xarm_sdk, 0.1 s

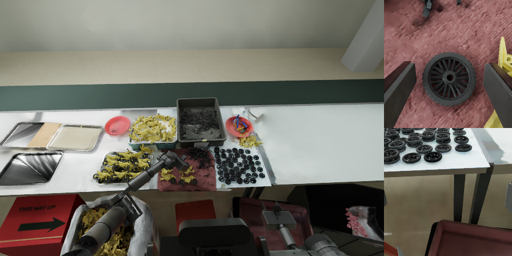R 368 -422 77, 93 -1 -37, -3 -100 -3, 80. L 697 54 25, 37 -46 -81, -78 -62 -1, 46. Camera -98 61 1214, 69 -4 -72, -5 -100 1
right.set_servo_cartesian([368.3, -422.4, 76.8, -175.0, -68.2, -6.1])
right.set_gripper_position(848)
left.set_servo_cartesian([697.3, 53.9, 25.4, -179.5, -36.1, -51.8])
left.set_gripper_position(487)

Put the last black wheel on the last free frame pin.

right.set_servo_cartesian([368.3, -422.3, 76.8, -174.8, -68.3, -6.3])
left.set_servo_cartesian([698.2, 53.1, 19.2, -179.4, -36.0, -53.3])
left.set_gripper_position(469)
